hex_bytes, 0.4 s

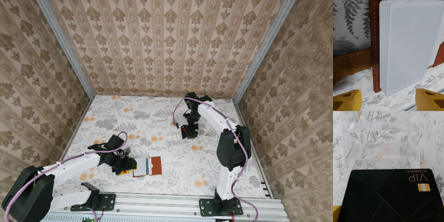R 129 711 469, -16 99 4, -8 -6 99, 85. L -179 799 269, 52 85 -6, 85 -51 14, 47. Camera 837, 1 76 65, 100 -1 0

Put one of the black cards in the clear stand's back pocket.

80783982280A7FB8011AF7FF7FE7FF8008008007B9
